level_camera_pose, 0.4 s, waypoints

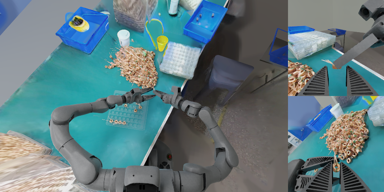R 101 1038 521, -64 49 60, 75 57 34, 18. L 82 1053 521, 86 34 38, 41 0 -91, 49. Camera 1143, 1 91 42, 100 -1 0
R525759380436549560575557534018 L520763380586534538541500409049

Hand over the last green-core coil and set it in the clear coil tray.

R525759381436549560575557533005 L521763381586534539541500409042
